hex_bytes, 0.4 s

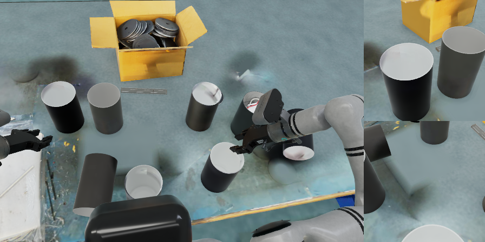R 247 690 394, -43 88 21, 43 -1 90, 40. L -309 698 382, 29 71 64, 91 0 -41, 38. Camera 889, 10 83 55, 99 -12 0

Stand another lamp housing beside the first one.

78A84498281A7DD7F2628A1196194877D75F88B6A8
